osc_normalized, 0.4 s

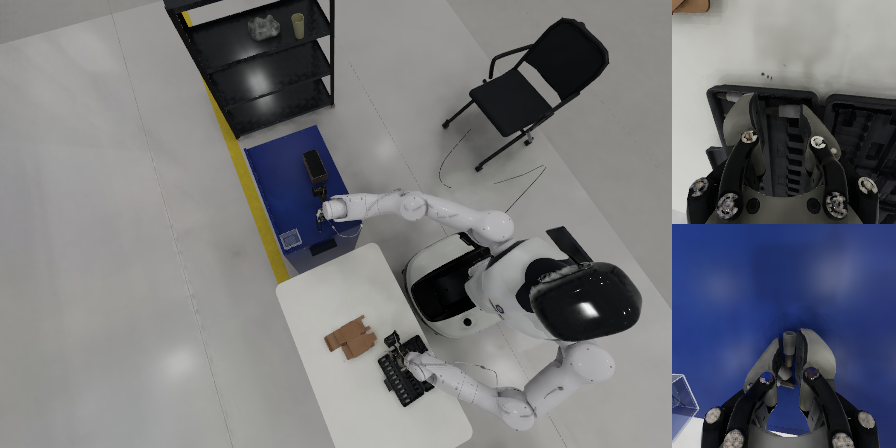R 462 -714 164, 13 -37 -92, -96 19 -21, 13. L 476 38 36, 22 -21 -95, -97 -3 -22, 32. Camera 641 -246 1531, -15 -27 -95, -88 48 0

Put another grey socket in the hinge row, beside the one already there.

[-0.004, 0.001, 0.003, 0.002, -0.007, 0.000, 0.95, 0.001, 0.005, 0.001, 0.000, 0.000, 0.000, 0.18]
